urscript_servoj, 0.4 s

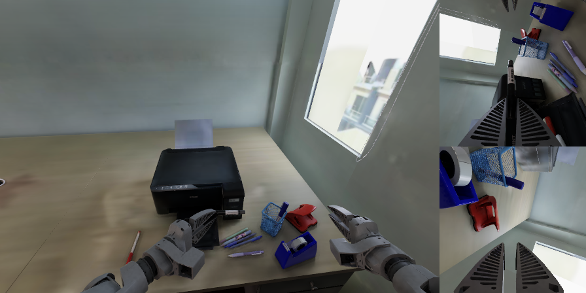R joints -115 -61 15 -140 -51 -39 7, 459 -370 166, 92 -6 -38, 38 21 90, 24. L joints 74 67 30 -135 41 17 8, 452 53 160, 79 -57 -23, -28 1 -96, 17. Base. Camera 46 28 675, 86 -1 -51, -1 -100 0
servoj([-2.0121, -1.0562, 0.2600, -2.4368, -0.8966, -0.6769, 0.1135]) # right
rq_move(205) # right
servoj([1.2927, 1.1745, 0.5255, -2.3476, 0.7174, 0.3035, 0.1462]) # left
rq_move(218) # left
set_base([0.000, 0.000, 0.0000])

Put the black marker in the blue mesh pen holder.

rq_move(204) # right
servoj([0.8423, 1.1001, 0.7163, -2.4287, 1.1677, 0.1178, -0.4474]) # left
rq_move(255) # left
set_base([0.000, 0.000, -0.0001])
